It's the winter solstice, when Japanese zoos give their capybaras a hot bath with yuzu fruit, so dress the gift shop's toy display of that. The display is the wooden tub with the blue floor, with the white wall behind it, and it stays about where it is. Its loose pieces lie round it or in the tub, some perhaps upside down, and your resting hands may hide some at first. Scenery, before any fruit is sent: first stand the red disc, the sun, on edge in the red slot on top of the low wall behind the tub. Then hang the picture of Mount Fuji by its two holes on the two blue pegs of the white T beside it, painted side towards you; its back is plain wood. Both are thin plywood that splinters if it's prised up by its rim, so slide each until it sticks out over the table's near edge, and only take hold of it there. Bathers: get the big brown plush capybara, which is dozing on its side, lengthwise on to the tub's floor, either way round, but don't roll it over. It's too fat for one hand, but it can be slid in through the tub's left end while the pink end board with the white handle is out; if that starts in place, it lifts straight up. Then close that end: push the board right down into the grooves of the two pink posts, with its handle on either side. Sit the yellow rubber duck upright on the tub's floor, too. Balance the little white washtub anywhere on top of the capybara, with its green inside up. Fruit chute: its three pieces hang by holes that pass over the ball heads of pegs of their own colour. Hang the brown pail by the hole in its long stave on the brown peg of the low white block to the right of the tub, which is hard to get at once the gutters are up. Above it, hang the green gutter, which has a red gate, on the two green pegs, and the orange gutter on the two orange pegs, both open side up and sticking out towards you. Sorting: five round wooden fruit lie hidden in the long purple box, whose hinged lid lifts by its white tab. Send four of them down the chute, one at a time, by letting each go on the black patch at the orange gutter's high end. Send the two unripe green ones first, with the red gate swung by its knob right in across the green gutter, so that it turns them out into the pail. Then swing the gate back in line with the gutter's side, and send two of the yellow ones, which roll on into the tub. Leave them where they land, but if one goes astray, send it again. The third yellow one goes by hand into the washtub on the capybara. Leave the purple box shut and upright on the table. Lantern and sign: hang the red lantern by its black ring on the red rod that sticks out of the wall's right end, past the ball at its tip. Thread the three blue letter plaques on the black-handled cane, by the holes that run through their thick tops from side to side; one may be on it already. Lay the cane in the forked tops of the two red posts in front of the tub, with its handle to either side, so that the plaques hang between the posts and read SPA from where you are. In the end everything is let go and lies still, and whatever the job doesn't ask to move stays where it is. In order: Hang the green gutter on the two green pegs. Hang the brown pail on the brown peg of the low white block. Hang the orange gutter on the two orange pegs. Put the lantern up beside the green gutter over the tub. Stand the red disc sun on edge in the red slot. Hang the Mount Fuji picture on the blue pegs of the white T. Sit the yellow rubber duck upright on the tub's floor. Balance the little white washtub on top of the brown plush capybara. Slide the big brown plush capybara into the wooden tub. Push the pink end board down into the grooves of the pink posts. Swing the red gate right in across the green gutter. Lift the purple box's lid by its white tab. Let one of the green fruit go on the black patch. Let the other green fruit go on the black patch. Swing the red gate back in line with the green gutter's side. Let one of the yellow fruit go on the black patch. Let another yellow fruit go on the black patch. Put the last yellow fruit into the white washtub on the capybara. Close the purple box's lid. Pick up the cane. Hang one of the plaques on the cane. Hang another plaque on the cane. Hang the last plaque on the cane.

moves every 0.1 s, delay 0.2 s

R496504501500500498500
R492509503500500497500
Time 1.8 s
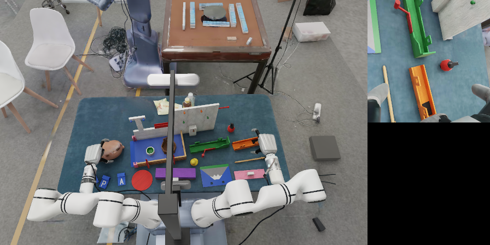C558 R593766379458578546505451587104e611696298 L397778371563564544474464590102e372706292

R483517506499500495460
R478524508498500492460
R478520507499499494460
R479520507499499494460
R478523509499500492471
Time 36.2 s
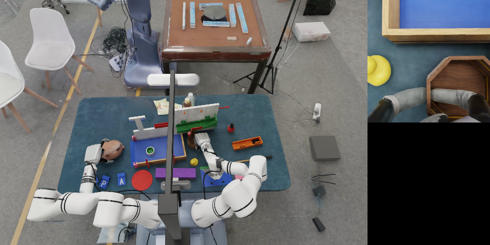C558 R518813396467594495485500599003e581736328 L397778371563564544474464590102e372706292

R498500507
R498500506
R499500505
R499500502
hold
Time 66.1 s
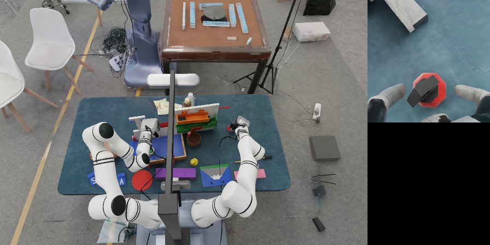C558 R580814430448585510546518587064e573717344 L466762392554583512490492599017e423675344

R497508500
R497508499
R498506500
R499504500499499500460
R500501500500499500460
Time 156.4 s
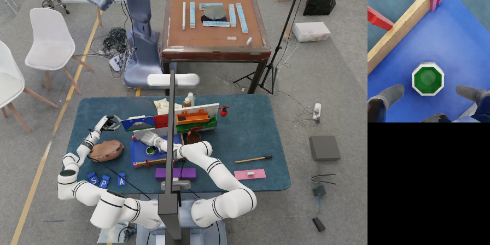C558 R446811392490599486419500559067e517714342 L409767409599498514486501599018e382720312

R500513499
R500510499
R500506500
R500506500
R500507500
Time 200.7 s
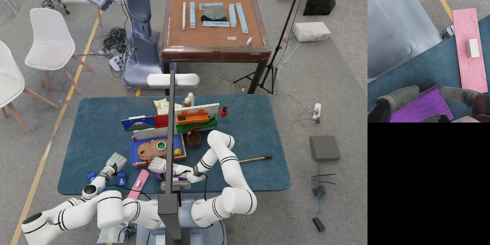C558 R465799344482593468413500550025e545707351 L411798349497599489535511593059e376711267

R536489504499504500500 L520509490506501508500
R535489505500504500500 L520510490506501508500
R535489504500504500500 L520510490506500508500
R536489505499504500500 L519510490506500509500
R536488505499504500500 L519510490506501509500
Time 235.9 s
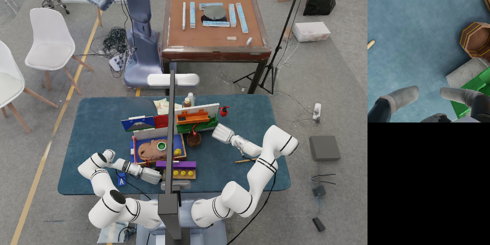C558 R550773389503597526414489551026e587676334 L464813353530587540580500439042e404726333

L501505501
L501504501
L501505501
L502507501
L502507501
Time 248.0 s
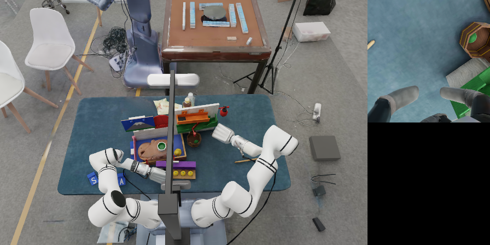C558 R550773389503597526414489551026e587676334 L475814353530587539579500439041e415725340

L501504501
L501506501
L502507501
L502507500
L501506500
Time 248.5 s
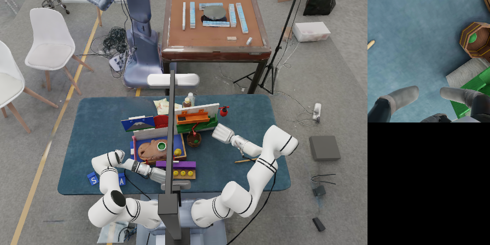C558 R550773389503597526414489551026e587676334 L475817354530587539579500439041e416729338

L500503500501500500460
L500501500501500500460
L500500501500500501475
L500500501500500501475
L500500501500500500475
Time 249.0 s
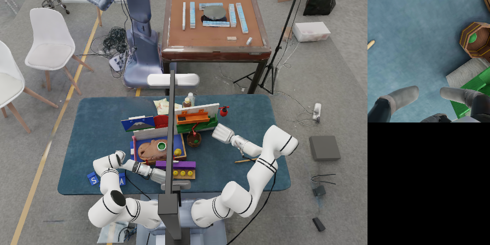C558 R550773389503597526414489551026e587676334 L476818354530587540579500439031e417732337

hold
hold
hold
hold
hold
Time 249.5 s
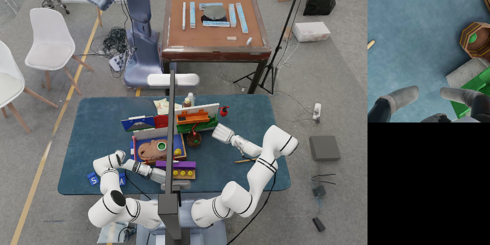C558 R550773389503597526414489551026e587676334 L476818354530587539579500439031e416729338

hold
L500496499
L500492498
L501482498500499501490
L501474497501498501490
L504467502501494501490
L506465507501491502490
L510461514502487503490
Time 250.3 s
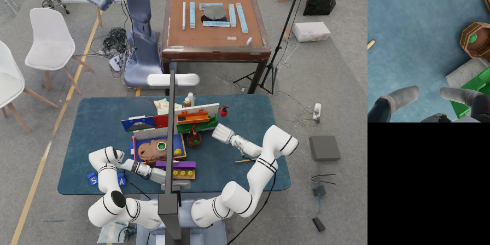C558 R550773389503597526414489551026e587676334 L477807353527587542582502443031e413715342

L512460519503484504490
L514460521503482504490
L514460521503482504490
L514462523503482504490
L514463525503482504490
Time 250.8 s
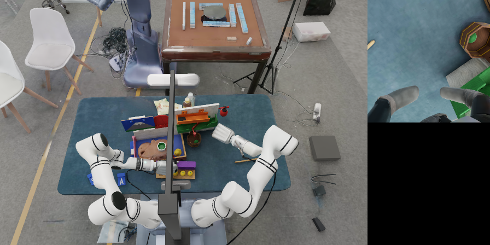C558 R550773389503597526414489551026e587676334 L482789362509585552594510467031e410695344

L514466528503483504490
L514467530502483504490
L514470535502483504490
L515471537503483503490e537473503
L514476535503485503490
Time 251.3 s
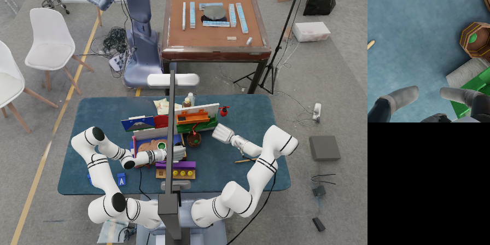C558 R550773389503597526414489551026e587676334 L488773379485581557598519499031e415681343

L513480532503487502490
L511482532503489503490
L510484532503489503490
L510485532503489503490
L510485532503489503490
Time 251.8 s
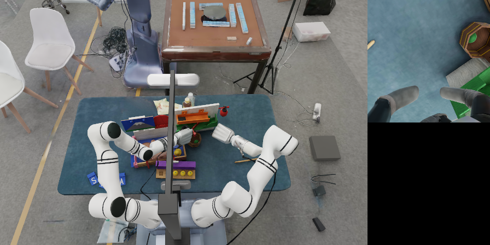C558 R550773389503597526414489551026e587676334 L493763396467577555594524524031e432671343

L506490520502494502490
L506493518502495502490
L504497520501493502490
L507493522502494501490
L504496514501496501490
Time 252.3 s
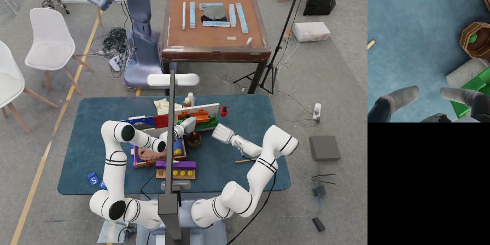C558 R550773389503597526414489551026e587676334 L496758408456574551589526538031e445668341

L503501510501497501490
L503505510501498501490
L502506509501498501490
L501504507
L501504504
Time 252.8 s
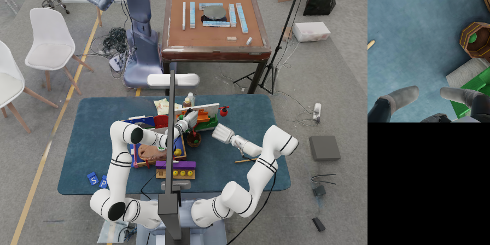C558 R550773389503597526414489551026e587676334 L497759415452572550586526544031e451670341

L501506503
L499508502
L499508502
L500504502
L501502501
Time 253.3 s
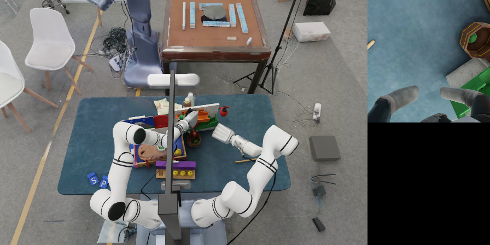C558 R550773389503597526414489551026e587676334 L497762416452572550586527544031e452673341

hold
hold
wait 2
L500500501500499500523
L500500501500499500523
L500499500500500501518
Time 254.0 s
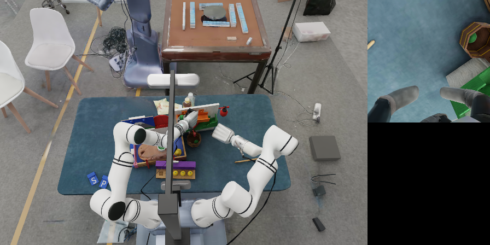C558 R550773389503597526414489551026e587676334 L497762416452572550586526544031e453673342

L500500500500500501506
hold
hold
hold
hold
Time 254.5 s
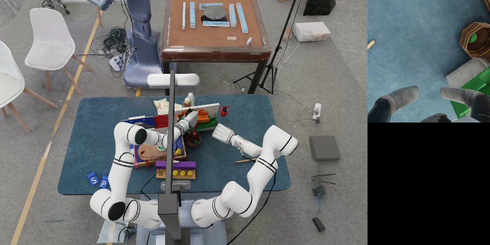C558 R550773389503597526414489551026e587676334 L497762416451572550585527545041e453673341

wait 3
L502493497
L504486494
L503486483499505498496
L501491473498509497500
L496503467497511497500
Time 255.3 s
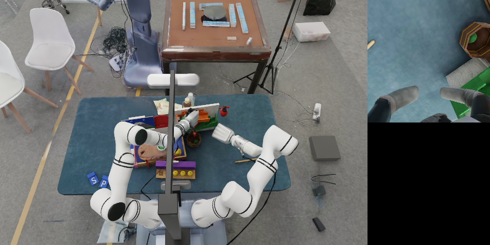C558 R550773389503597526414489551026e587676334 L498758411454573551588526540041e450671341

L495510467498511497500
L493515466497511497500
L496508479498507497500
L495508480498506497500
L495510474498509497500
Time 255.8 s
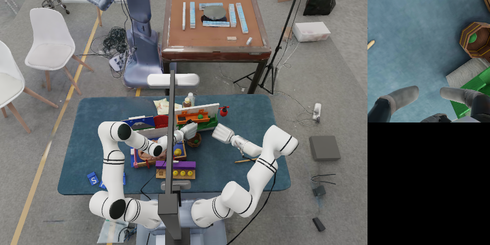C558 R550773389503597526414489551026e587676334 L497763397466576555594525524041e437671343

L493515466496511497500
L496508480498507497500
L496509481499507497500
L496513475498510497500
L493519468496511497500
